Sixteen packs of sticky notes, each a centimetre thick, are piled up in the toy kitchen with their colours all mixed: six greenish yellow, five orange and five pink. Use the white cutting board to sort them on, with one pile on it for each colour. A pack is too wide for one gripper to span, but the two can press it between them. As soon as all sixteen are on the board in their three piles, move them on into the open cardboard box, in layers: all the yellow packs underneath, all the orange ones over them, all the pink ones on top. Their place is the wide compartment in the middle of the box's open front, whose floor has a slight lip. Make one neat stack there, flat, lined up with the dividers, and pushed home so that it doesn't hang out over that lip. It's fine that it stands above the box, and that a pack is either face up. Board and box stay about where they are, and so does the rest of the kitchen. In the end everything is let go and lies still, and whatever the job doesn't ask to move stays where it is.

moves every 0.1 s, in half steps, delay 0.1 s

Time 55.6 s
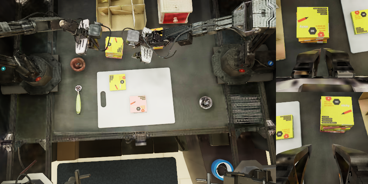C579 R491733343440580503493499400040 L452732349551586494508502600004

R489512531 L490510525
R490506521 L499508516
R477506516 L519506508
R461506515 L538506503
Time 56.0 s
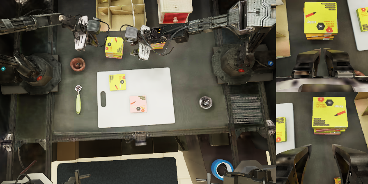C579 R489734345439579504492499400040 L452733352551586494507503600004

R461504515 L542504499
R467504513 L538504497
R477504514 L526504502
R485504513 L520504504502500500500
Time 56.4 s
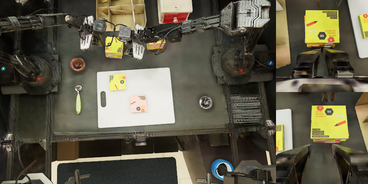C579 R482735346439579504492499400040 L458734351551586494507503600004

R493502511 L512504501
R497500510 L506502500
R501500510
R501500508
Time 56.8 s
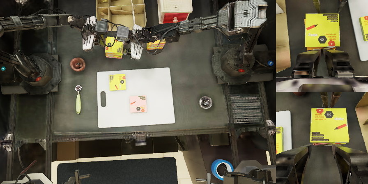C579 R481735346439579504492499400040 L459734351551586494507502600004

R501500512
R501500510
R501500508
R502500506
R502500506
R502500504
hold
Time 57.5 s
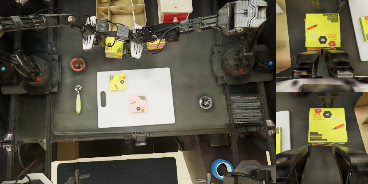C579 R481735347439579505491499400040 L460734352551586494507502600004

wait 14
R498502498 L510500501
R498498498 L520500500
R494494500 L522500496
R492492497500500502500 L518496495502502498500
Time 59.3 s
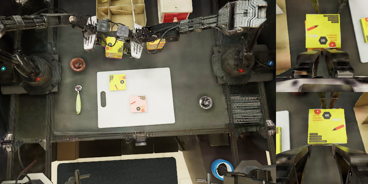C579 R482735348439579505491499400040 L461735352551586494507503600004

R484474499499500508500 L515490491
R478456498501500512500 L511484489502504496500
R478446498503498512500 L515470491502504494500
R480434500503498512500 L517458491503504492500
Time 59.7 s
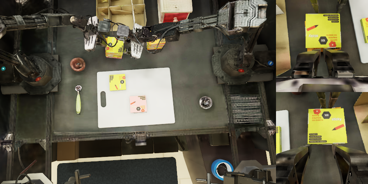C579 R482735348439579505491499400040 L461734352550586494507502600004

R483436489501498510500 L516460479500502494500
R484438479501498510500 L511466469
R490456453501494508500 L511476443502498496500
R495470431501492508500 L514484423502496496500
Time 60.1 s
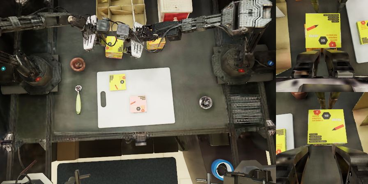C579 R482730345439579504491499400040 L461730349551586496504502600004

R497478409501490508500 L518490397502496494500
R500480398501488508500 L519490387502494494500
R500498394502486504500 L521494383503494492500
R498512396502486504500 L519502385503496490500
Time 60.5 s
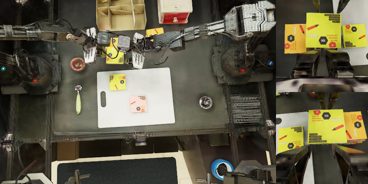C579 R483730328439579501497499400040 L462730331550587499496503600004

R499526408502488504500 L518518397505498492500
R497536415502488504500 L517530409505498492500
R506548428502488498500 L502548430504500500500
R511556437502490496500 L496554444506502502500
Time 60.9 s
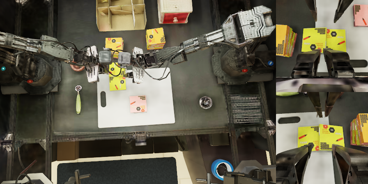C579 R482733316437577498501498400040 L466732316553585502491504599004

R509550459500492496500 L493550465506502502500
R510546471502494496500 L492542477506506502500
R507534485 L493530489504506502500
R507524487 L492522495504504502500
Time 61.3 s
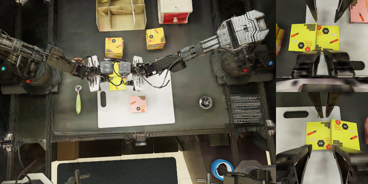C579 R483740310437577496504498400040 L466739310553585504490502599004

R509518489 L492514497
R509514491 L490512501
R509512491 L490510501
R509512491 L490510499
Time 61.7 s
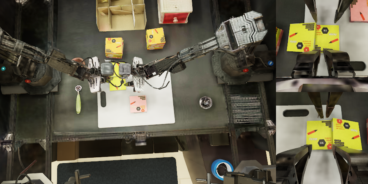C579 R483740309437577497504499400040 L466740309553584504490502599004

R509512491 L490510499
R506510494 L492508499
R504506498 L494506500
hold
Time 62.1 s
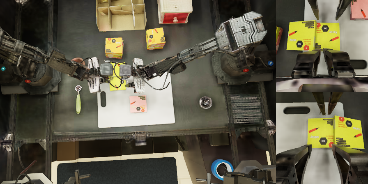C579 R484742308438578496505499400040 L465741309553585504491501600004

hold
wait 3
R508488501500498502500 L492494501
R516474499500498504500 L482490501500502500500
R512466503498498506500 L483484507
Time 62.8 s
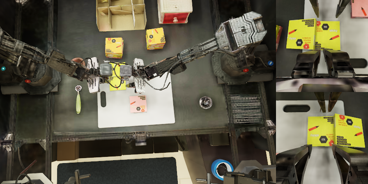C579 R485742309439579496505499400040 L464741309552585504491501600004

R504464504496500506500 L493482509496502498500
R499474514492502503500 L497488518492502497500
R498478522490504503500 L500490526490498497500
R497482534486506503500 L497492532486494499500
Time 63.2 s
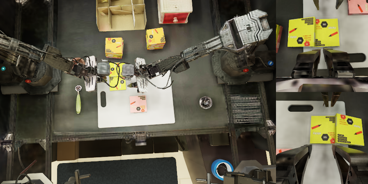C579 R487740308438578493508497400040 L462739311552585499495503600004

R497484540484508501500 L497492534484496499500
R497484540482510501500 L497494534482496499500
R497484536482510501500 L495496534482492499500
R501488538482510501500 L501494534480492498500
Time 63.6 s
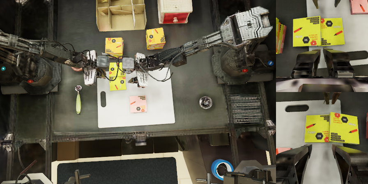C579 R487740312439578488507491401040 L461739315552585493498510600004

R501490540480508500500 L505490539480496498500
R501502542478510498500 L505498541478496498500
R505520541478510494500 L507502541480496498500
R503528534482510495500 L502516530482496499500
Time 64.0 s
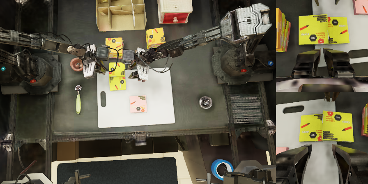C579 R487740317440578481506481402040 L460740320551584483499520598004

R504536528484508495500 L496526524484498499500
R494526524490506499500 L501524518490498499500
R486516519494506504500 L503522512492496499500
R481508513496504504500 L513512507
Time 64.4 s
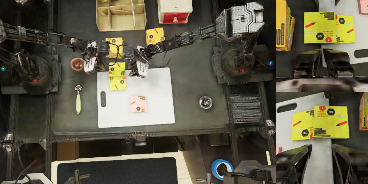C579 R487746321440577477503474404040 L460744324551583477499527596004

R479506510 L523504508498498496500
R483504511500504500500 L519502510500498496500
R487504513 L515504507500498498500
R489500511 L512500505
